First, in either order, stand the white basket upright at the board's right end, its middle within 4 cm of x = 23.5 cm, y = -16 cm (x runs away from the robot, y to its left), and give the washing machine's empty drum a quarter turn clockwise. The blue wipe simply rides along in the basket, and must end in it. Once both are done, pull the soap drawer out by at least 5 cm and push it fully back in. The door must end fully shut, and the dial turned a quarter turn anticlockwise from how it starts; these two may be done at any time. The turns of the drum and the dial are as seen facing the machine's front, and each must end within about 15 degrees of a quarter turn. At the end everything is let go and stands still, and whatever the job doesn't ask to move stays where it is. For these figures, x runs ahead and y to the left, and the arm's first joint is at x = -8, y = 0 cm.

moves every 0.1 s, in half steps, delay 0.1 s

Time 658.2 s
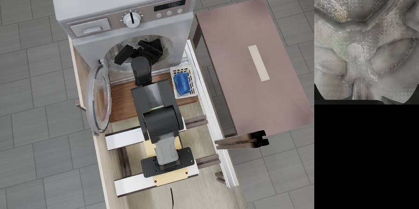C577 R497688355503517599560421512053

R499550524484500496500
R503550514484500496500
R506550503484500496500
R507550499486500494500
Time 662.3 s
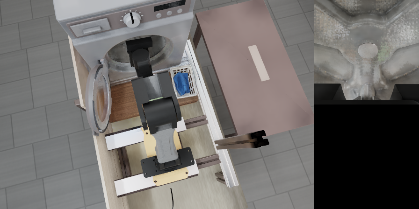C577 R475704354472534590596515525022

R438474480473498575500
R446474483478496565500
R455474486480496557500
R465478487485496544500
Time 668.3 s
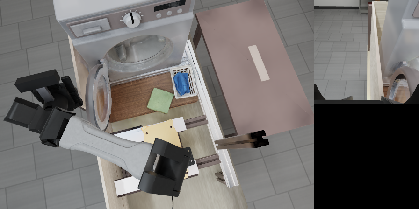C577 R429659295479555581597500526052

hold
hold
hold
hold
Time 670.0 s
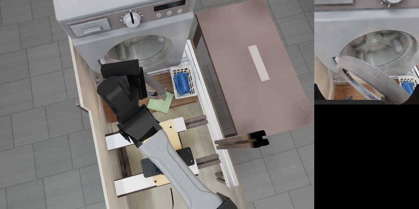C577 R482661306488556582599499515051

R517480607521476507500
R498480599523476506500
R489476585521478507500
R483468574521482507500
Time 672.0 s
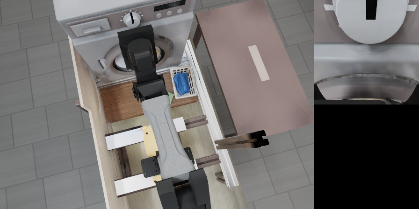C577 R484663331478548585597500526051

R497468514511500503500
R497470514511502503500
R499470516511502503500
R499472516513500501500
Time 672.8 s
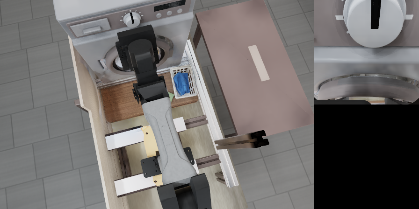C577 R483659329474544586596501528065

R515370476552506513500
R513378482547504510500
R506444503523504503500
R499492527506504500500
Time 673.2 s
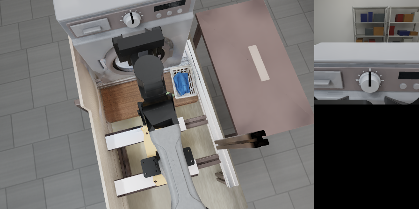C577 R484625327472501596596501528064

R495548542487504496500
R492586554475504492500
R496608544467504490500
R499610530465504490500
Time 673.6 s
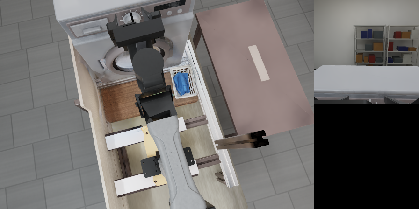C577 R482614333473488595596500528064

R503604514467504490500
R504598507469504492500
R504602504467504490500
R504608504465504490500
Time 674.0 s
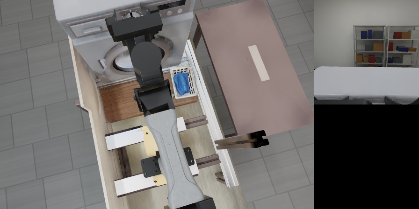C577 R482613336473486595596500527064

R506612503463504489500
R506612503463504489500
R504610501465504490500
R504606499465504490500
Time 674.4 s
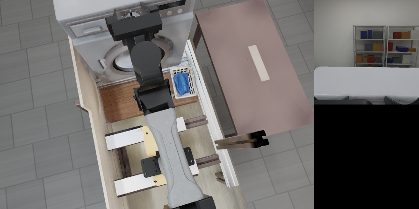C577 R482615336473487596596500527064

R503598497466502492500
R500576497473500493500
R500550494482500496500
R500530494489500497500
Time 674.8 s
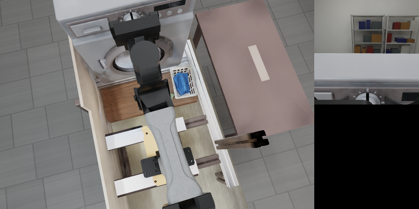C577 R483624337475498597597500525064

R499516496493500499500
R499506496
hold
R499494499
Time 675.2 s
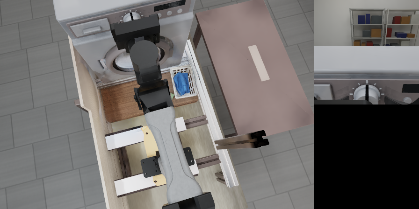C577 R483628336475503597597500525064

R499492499
R499492499
R499492499
R499492499
R499492499
R499492499
R499492499
R499492499
R499492499
R500494500501498501493
R500492500501498501493
R499492499501498501487
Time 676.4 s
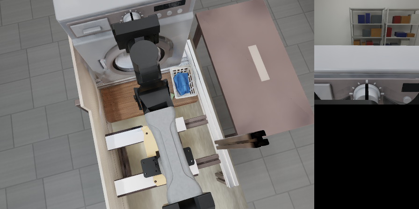C577 R483628336475504597597500525057

R500494500501498501487
R500494500501500501487
R500494500503500500487
R499494499503500500493
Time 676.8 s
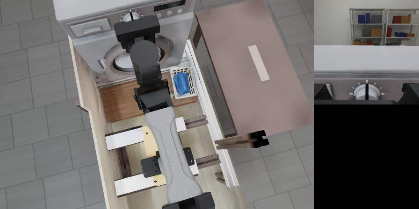C577 R483628336475504597597500525039

R500494500503500500487
R500494500503500500493
R501494501503500500493
R500494500507500479493
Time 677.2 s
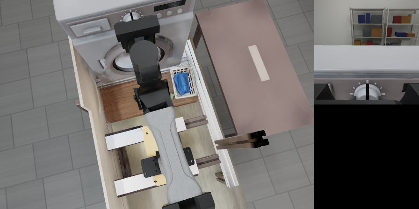C577 R483628336475504597597500525037

R500494500513500459490
R503494500521500425490
R501494501528500401490
R503494500532500385490
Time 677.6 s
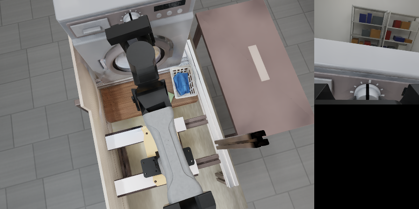C577 R483628336476504597595480525037

R503494500535498377490
R501492501536498373490
R501492501536498370490
R500492500533500378490
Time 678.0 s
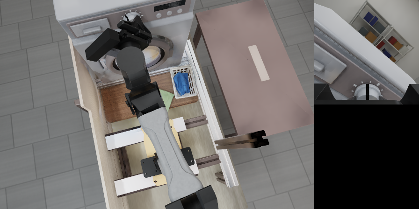C577 R483628336476503597568429519037

R499492501532500385490
R497492500527500402490
R496494501524500416490
R496494501517500438490
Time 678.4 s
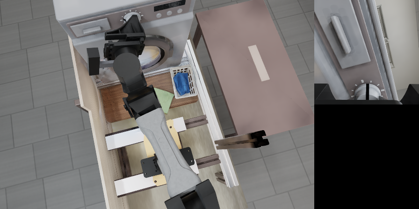C577 R483628336476503597524403509037

R496494501515500453490
R494494500510500470490
R494494500508500480490
R494496500507500487490
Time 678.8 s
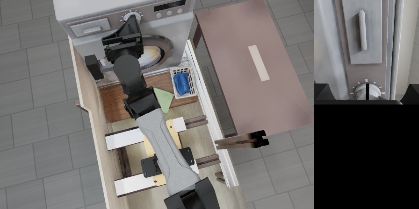C577 R483628336475504597504400505037

R494496500507500490490
R494496500507500493490
R493494501506500494490
R493496501504500496490
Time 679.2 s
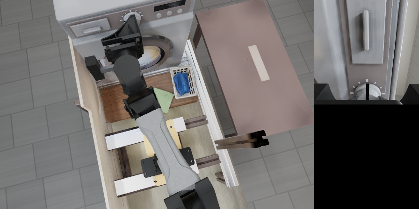C577 R483628336475504597501400504037

R493494501504500496490
R494496500506500497518
R496496501506500497518
R496498501503498500514
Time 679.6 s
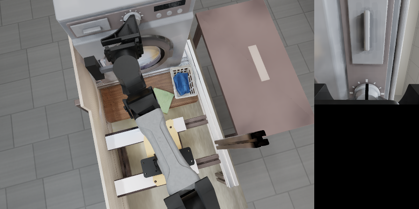C577 R483627336476502597499400502048

R501512504
R501512504
R501512504
R501510504
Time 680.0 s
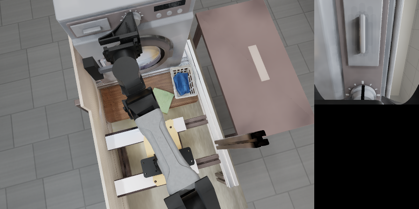C577 R482626336475500597499400500054

R503510503
R507510482
R511508460
R480502438
R447492425
R399490437
R388496457494508497500
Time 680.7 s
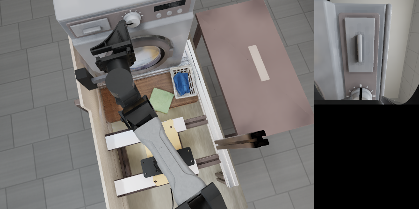C577 R474625328470499596500400499054

R405492493494516497500
R427486520497518500500
R466482531501518504500
R489482531504514507500
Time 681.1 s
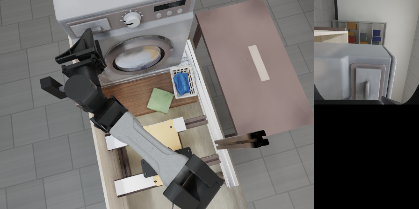C577 R455628326470505595495400503054

R501484521506510508500
R503484514504508507500
R506480508504506507500
R509476506504506507500
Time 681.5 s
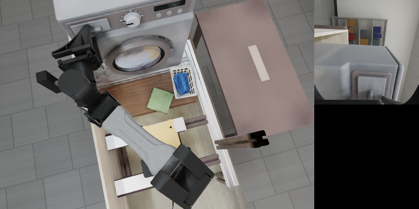C577 R453630329473504596495400503054

R507476504504504507500
R507476504504504507500
R507478504503504506500
R507480504503504506500
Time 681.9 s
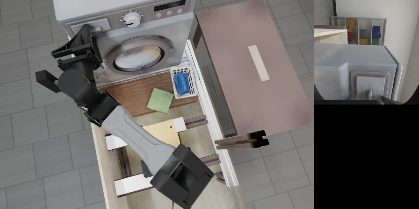C577 R453629329473503596496400502054

R506486503
R504496501
hold
hold
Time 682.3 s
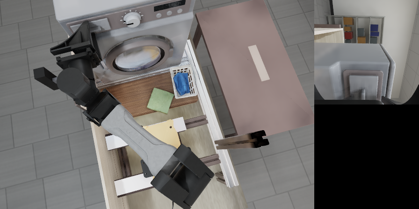C577 R454626329475501597498400501054

hold
hold
R500502500499500499460
R500502500499500499460
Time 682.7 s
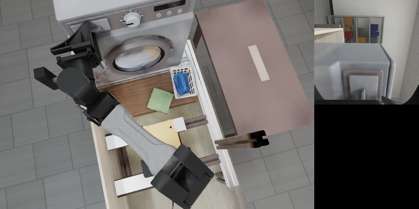C577 R454626329475501597499400501047

R500502500499500499460
R500502500500500497482
R500490500504500501495
R500490500504500501495
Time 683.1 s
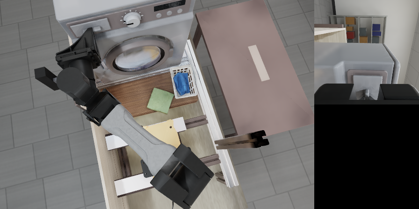C577 R454628329475504597498400503006

R500490500504500501495
R503490486
R508490472
R514492449
R522494429
R525494421
R524496428
R518494445
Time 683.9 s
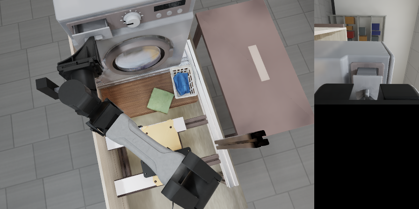C577 R456628322476503597498400502006

R515494456
R511494469
R510494476
R508494480
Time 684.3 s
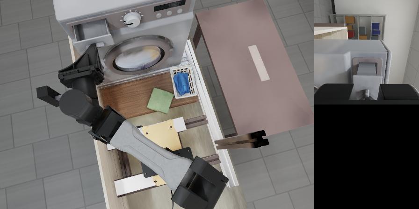C577 R457628317477503597499400503006

R508494483
R508494483
R507494487
R504494493
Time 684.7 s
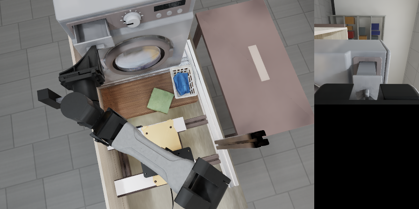C577 R457628316476502597499400502006

R503494497
R504494499
R503494500
R503494500
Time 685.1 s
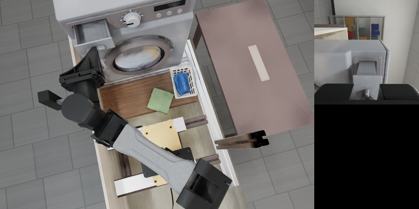C577 R457628315475502597499400502006

R503494500
R503494500
R503494500
R499494513
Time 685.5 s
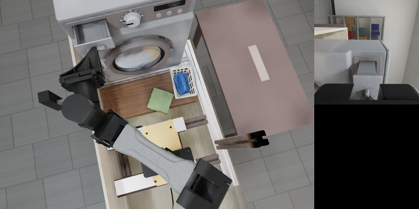C577 R457628315475502597498400502006

R496494524
R490494544
R483494562
R479494578
R478494582
R479494575
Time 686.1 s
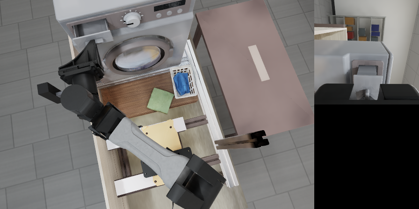C577 R456628321475502597497400502006

R480494571
R483496557
R486496548
R490496535
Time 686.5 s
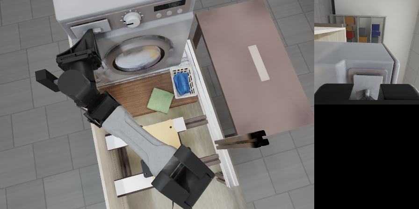C577 R454628329475503597497400502006

R492496528
R492496525
R493496527
R493496527
R493496527
R493496527
R493496527
R492496525501498504540
R493496524501500504540
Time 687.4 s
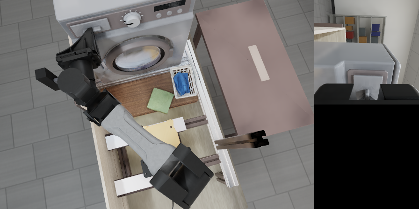C577 R454628329475503597496400502009

R497498503501498504536
R500496480501498507515
R505490458503496511500
R510508439497496508500
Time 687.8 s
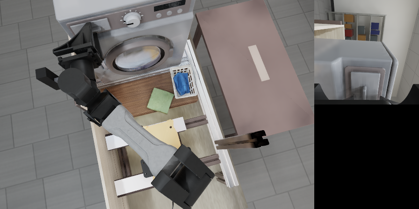C577 R456624327477499597497400498047

R503528441494496503500
R498544453490498499500
R496552473487498496500
R494550483487498493500
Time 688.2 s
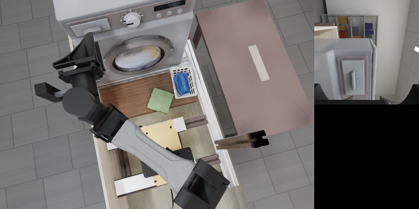C577 R458621318476495597501400495047

R491548494487498493500
R486550500487498493500
R483554506486496492500
R480554506486494492500
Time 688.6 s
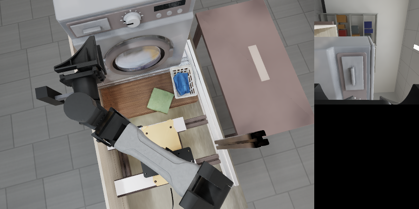C577 R460620316478494597502400495047

R480554506486494492500
R480554506486494492500
R480550506486494492500
R482540504489496494500
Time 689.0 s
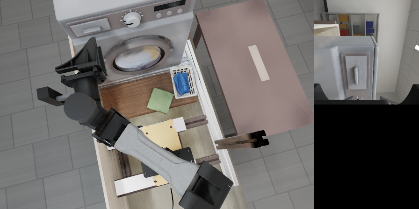C577 R460623316478497597500400497047

R484528504493496496500
R487518504496496499500
R493506501
R496498501
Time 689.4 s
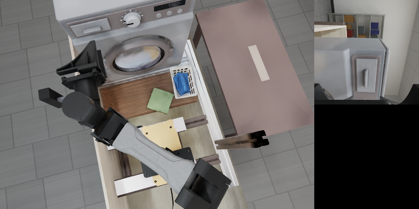C577 R458627316477502597497400501047

R499496501
R499494501
R500496500
R501494501
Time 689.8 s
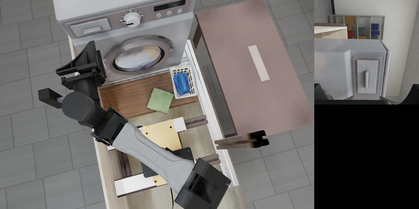C577 R458628316476502597498400502047

R501494501
R501494501
R501494501
R501494501
R501496501
R500494500
R500496500
R500494500
R501494501
R500494500
R500494500
R500494500
R500494500
R500494500
R500496500
R503496500
R501496499
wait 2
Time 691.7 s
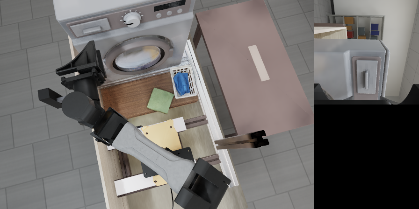C577 R457627316476502597498400501047

done
